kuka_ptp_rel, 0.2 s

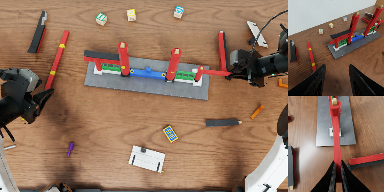R joints -17 122 92 -70 -43 -105, 388 -255 96, 9 67 -74, 99 -12 1, 10. L joints 36 70 52 -45 57 59, 288 293 219, 70 -51 -50, -59 -81 0, 44. Camera 31 37 885, 33 -1 -94, 1 -100 1

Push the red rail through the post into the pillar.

R: PTP_REL {A1 -0.05, A2 0.07, A3 0.26, A4 -0.20, A5 0.07, A6 -0.02}
R: GRIP(8.3)
L: GRIP(44.3)
